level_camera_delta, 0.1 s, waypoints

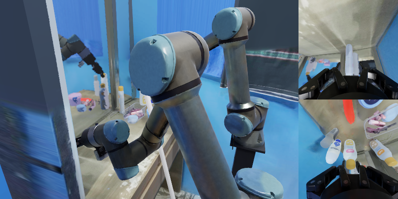R -39 460 1342, -32 82 47, -82 1 -58, 42. L -300 522 754, -67 50 55, -64 0 -77, 67. Camera 645, 0 41 91, 100 0 0

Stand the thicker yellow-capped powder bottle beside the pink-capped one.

R495486499500500501461 L501500500500500500499
